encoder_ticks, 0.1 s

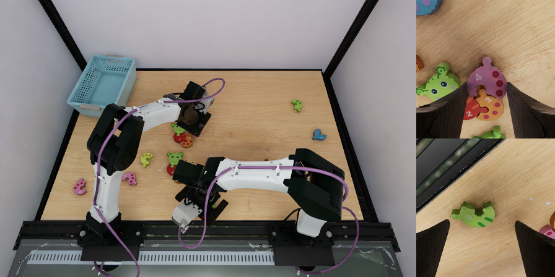R joints 70 103 64 -44 -15 -70, 101 5 42, -19 20 -96, 63 78 4, 86. L joints -32 123 86 -28 2 2, 395 53 30, 36 -24 -90, -57 -82 0, 50. Camera -119 -3 849, 50 0 -86, 0 -100 0
2850,3216,2776,1546,1882,1246,86,1678,3442,3029,1728,2067,2069,50

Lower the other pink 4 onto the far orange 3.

2853,3239,2746,1570,1885,1243,86,1678,3430,3007,1740,2059,2053,36
